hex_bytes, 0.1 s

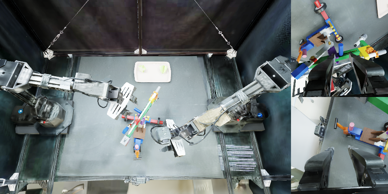R 72 802 133, -62 75 -24, -24 11 96, 28. L -40 754 289, 38 92 11, 50 -30 81, 30. Camera 974, 1 91 42, 100 -2 0

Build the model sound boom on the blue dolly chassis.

8107C981475D79177C886800800800800800800809
